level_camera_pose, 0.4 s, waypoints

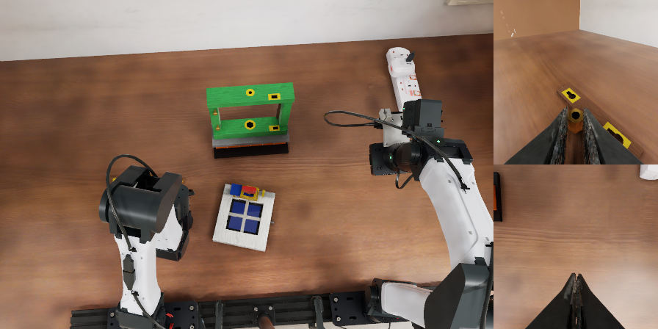R 303 766 308, -3 94 35, 100 0 8, 0. L -301 882 277, -78 25 57, 59 0 81, 16. Camera 909, 0 93 36, 100 1 0
R576692327497594535600500508000 L425721319422525557559500581016

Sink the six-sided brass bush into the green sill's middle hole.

L425718318422524557559500581009
